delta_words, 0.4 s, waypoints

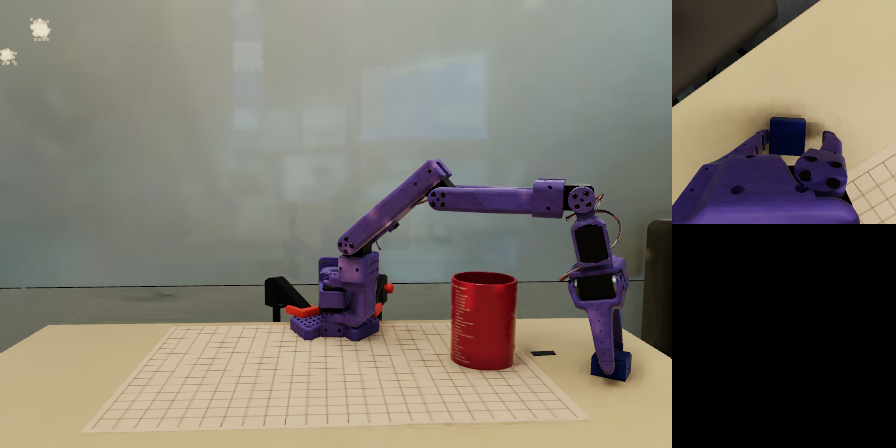R 272 194 535, 22 97 -9, -56 5 -83, 45. Camera 216, 0 12 99, 100 1 0

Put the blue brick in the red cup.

R left 2 down 1 near 1 cw 1 close 45
